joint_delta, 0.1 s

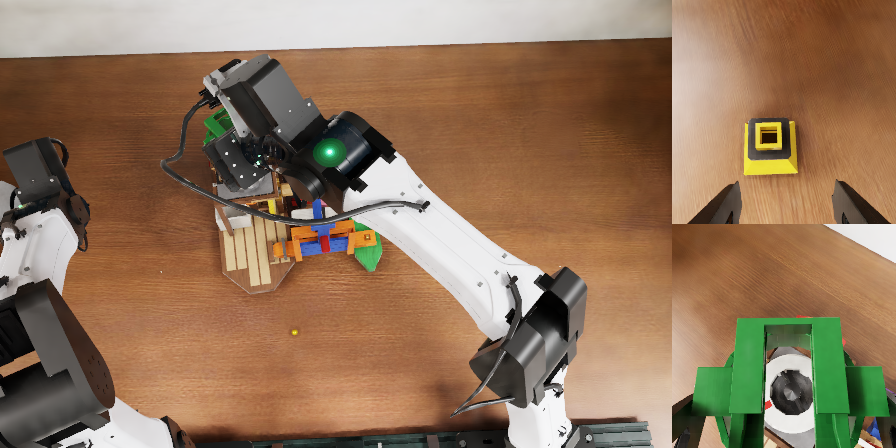R joints 45 118 119 -46 2 6, 399 139 284, 51 47 -72, 64 -76 -5, 79. L joints 22 102 63 -18 -34 -43, 356 494 115, 21 67 -71, 96 -26 4, 45. Camera 19 32 914, 37 -2 -93, -4 -100 0

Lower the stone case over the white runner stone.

R508512493517540512459 L503518505489484495499
